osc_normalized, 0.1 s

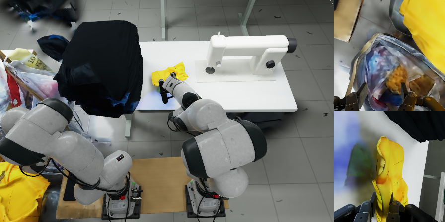R 531 -64 813, 77 20 -61, 59 16 79, 23. L 184 697 584, 5 19 -98, -42 89 16, 61. Camera -149 -38 1696, 48 1 -88, -2 -100 -2

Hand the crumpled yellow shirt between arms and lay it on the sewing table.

[-0.018, -0.002, -0.007, -0.002, 0.013, -0.003, 1.00, 0.000, 0.000, 0.000, 0.000, 0.000, 0.000, -0.36]
